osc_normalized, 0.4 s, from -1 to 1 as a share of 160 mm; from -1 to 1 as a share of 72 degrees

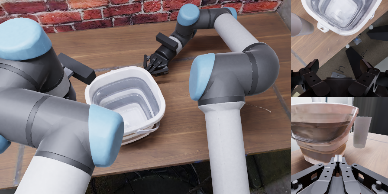R 624 16 95, -64 75 -17, 76 65 0, 1. L 333 241 324, 3 -4 -100, -66 -75 1, 85. Camera 22 110 875, 54 -9 -84, -16 -99 0

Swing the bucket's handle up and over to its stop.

[-0.093, 0.121, -0.021, 0.000, 0.000, 0.000, 1.00, 0.000, 0.000, 0.000, 0.000, 0.000, 0.000, -1.00]
